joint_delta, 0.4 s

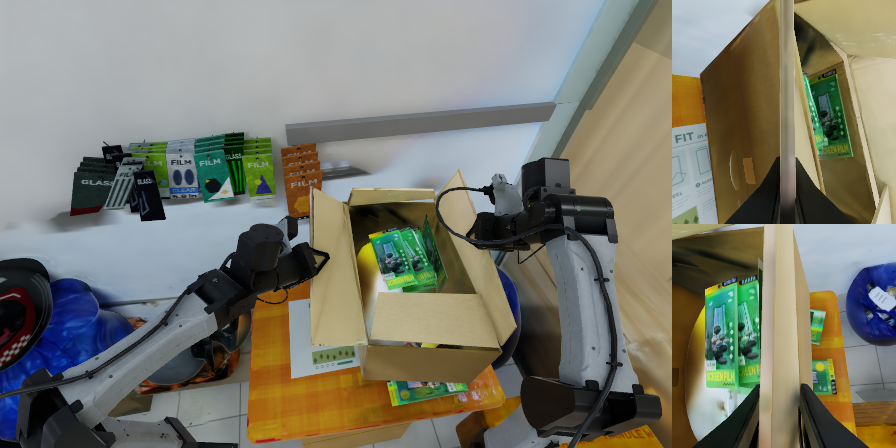R joints -3 94 119 -83 -15 -2, 364 -288 348, 53 24 -81, 12 -97 -21, 23. L joints -37 79 70 -17 8 -54, 336 30 298, 62 -65 -43, -12 -63 77, 6. Camera -91 -9 873, 68 2 -74, 3 -100 1

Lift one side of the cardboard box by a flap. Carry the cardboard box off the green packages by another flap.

R647475428543582621477 L607398403461593550494
